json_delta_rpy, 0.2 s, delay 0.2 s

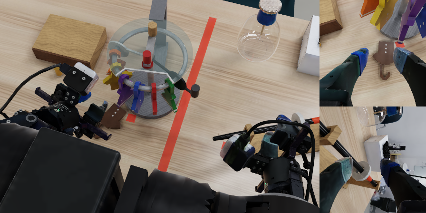R 291 -185 153, 91 15 -38, 40 -16 90, 35. L 264 157 99, 74 -17 -65, -27 -96 -5, 35. Camera -49 -77 800, 43 14 -89, 31 -95 0

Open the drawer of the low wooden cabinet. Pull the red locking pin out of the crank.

{"right": {"position": {"x": 0.6, "y": 5.3, "z": 4.4}, "rotation": {"roll": 3.0, "pitch": 0.7, "yaw": 0.2}, "grip": 0.37}, "left": {"position": {"x": 5.5, "y": 12.9, "z": -5.1}, "rotation": {"roll": -0.5, "pitch": 0.3, "yaw": 1.6}, "grip": 0.40}}
